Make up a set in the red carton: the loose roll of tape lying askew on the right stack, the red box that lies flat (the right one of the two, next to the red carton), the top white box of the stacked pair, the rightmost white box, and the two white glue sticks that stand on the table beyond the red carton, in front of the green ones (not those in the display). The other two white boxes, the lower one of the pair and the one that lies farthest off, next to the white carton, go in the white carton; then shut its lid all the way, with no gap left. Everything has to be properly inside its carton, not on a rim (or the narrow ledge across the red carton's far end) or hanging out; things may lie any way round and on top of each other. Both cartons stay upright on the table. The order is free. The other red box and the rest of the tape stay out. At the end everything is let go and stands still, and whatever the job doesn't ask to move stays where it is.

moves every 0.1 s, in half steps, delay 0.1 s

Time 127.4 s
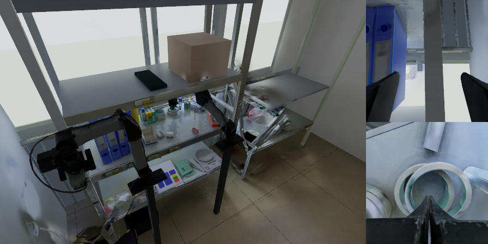C536 R478717598490583554598499521000 L376672402473588540415498447087

R457518486
R454522487
R459534487501500498500
R477552489500500493500
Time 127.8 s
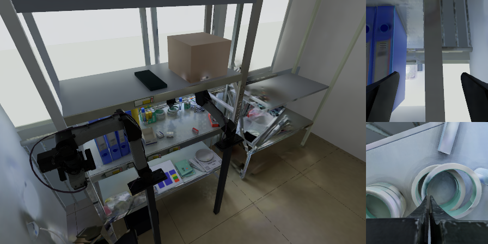C536 R472711597484581557598504521000 L376672402473588540415498447087

R494566487495500488500
R514554496495502485500
R527540502495504485500
R522518506495504488500
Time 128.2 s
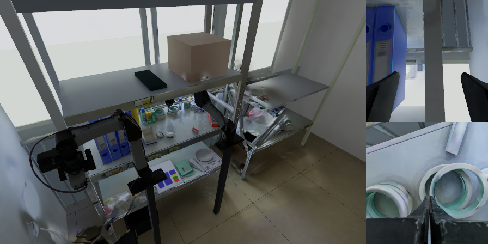C536 R470711596483581557597505522000 L376672402473588540415498447087

R514494508498502492500
R509494512501502494500
R509518512500502493500
R516550505495502485500
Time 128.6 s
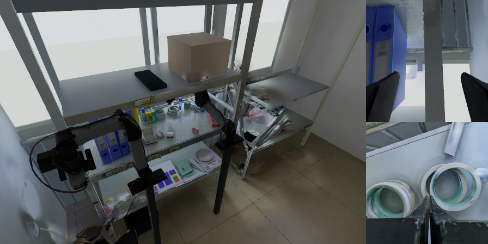C536 R470704597482580558597506522000 L376672402473588540415498447087

R515552506495502488500
R509550508497502489500
R508552510497502489500
R508550510497502489500
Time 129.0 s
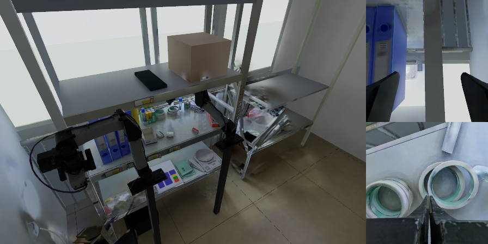C536 R471704596483581557597505522000 L376672402473588540415498447087

R507540509498502492500
R506516506
R502490504
R500482504
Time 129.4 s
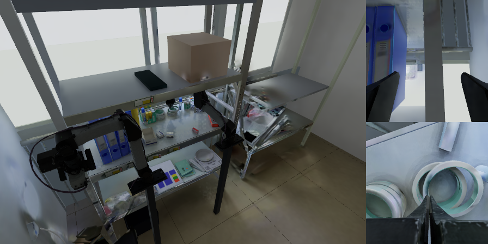C536 R472712597488583555598501521000 L376672402473588540415498447087

R498486503
R497486501
R497488501
R498492499
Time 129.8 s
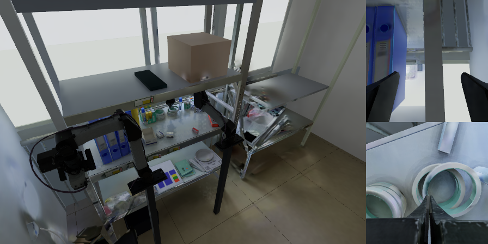C536 R472711597488582556598501520000 L376672402473588540415498447087

R498492499
R498492499
R498492499
R498492499
R497492510504500505500
R494490522508500510500
R509504524506500506500
R522510522502500504500
R520502521
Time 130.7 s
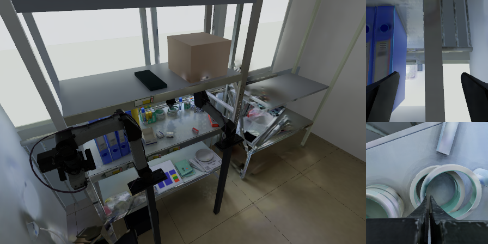C536 R474714598489582556598499521000 L376672402473588540415498447087

R510500515503500506500
R497500510504498509500
R491504504502498508500
R492500502502498508500
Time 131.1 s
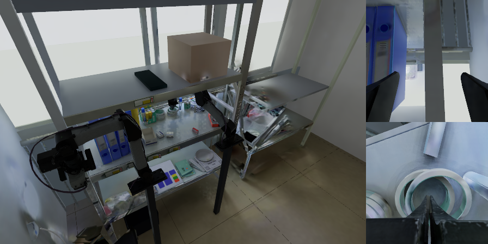C536 R478717600491583556598498520000 L376672402473588540415498447087

R492500502502498508500
R493504500501498505500
R493504500501498505500
R493504500502498508500
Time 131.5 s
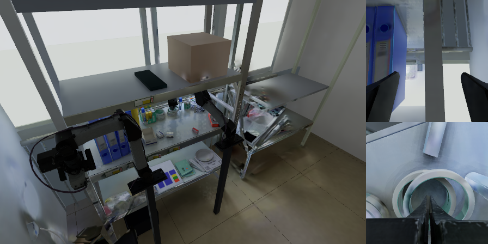C536 R478720600490582556598498520000 L376672402473588540415498447087

R496508500500498507500
R496502500
R491490504502498508500
R490488501502498508500
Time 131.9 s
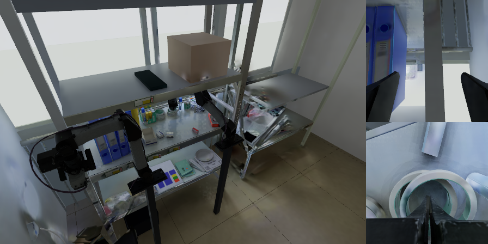C536 R478722600490583556598498520000 L376672402473588540415498447087

R493488500500498507500
R494490499500498507500
R494490499501498505500
R494490499
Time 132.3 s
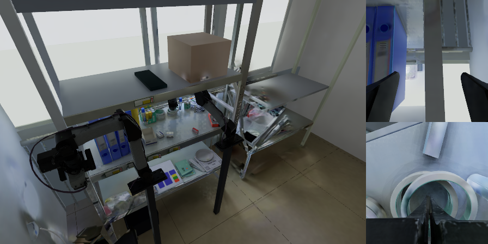C536 R478722600490582556598498520000 L376672402473588540415498447087

R493490500
R494494499
R497498498
hold
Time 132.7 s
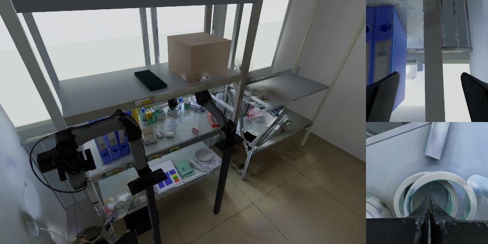C536 R477720600488581557598500521000 L376672402473588540415498447087

R501504498
R501504498
hold
R503504499
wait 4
R491502492
R482502487498500499500
R482502487
R479502488
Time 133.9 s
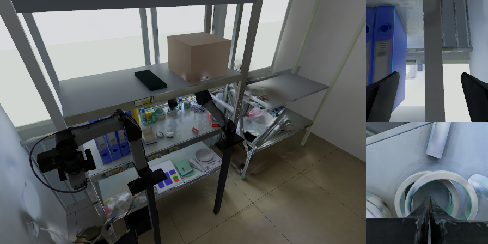C536 R476720600487581557598501521000 L376672402473588540415498447087

R478512482
R481520482
R478528478496500495500
R477536475494500494500
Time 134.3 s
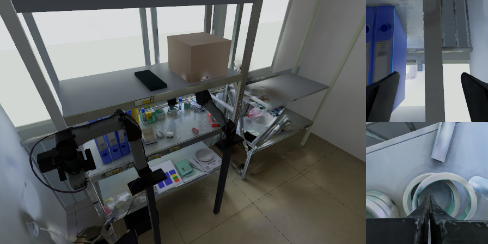C536 R475715601485580558598503522000 L376672402473588540415498447087

R481542477494502494500
R481548477492502493500
R481550477492504493500
R483550478492504493500
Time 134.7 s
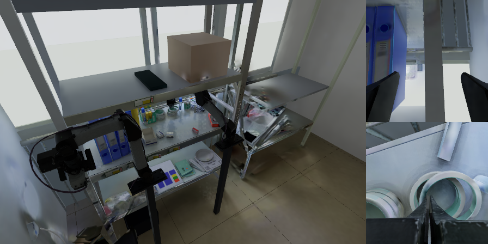C536 R472714600484580558597503523000 L376672402473588540415498447087

R487550479493504491500
R492548479493504491500
R492548482495504493500
R494548483495504493500
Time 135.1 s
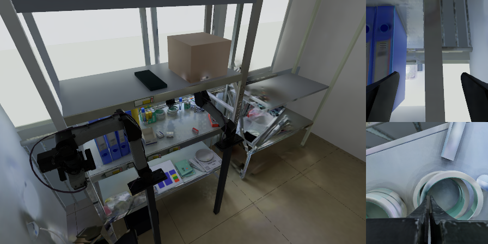C536 R471714599484580558597503523000 L376672402473588540415498447087

R494548483495504493500
R495544485495502493500
R499530490497502494500
R504512498
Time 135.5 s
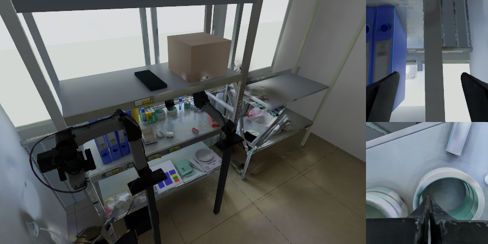C536 R470720597486582556598502522000 L376672402473588540415498447087

R505498503
R504494505
R501494505
R502494504
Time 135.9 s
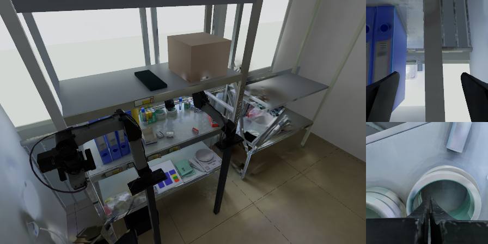C536 R470721597487582555598501521000 L376672402473588540415498447087

R502496504
R501498503
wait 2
R517492507
R532484512499502497500
